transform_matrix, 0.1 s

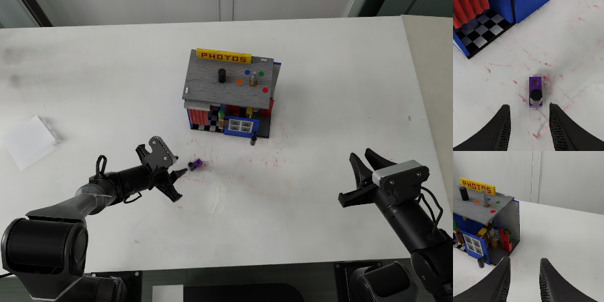R 223 -231 304, 89 25 -38, 27 -96 -1, 25. L 296 147 65, 43 -57 -70, -81 -58 -3, 33. Camera 4 38 957, 35 -2 -94, -3 -100 1
right matrix: 0.365 0.272 0.890 0.223 0.097 -0.962 0.254 -0.231 0.926 -0.006 -0.378 0.304; gripper: 0.025
left matrix: 0.389 -0.813 0.433 0.296 -0.581 -0.581 -0.569 0.147 0.714 -0.030 -0.699 0.065; gripper: 0.033

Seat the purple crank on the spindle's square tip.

right matrix: 0.363 0.272 0.891 0.223 0.096 -0.962 0.255 -0.231 0.927 -0.007 -0.376 0.305
left matrix: 0.408 -0.819 0.403 0.286 -0.579 -0.574 -0.580 0.149 0.706 0.003 -0.708 0.055
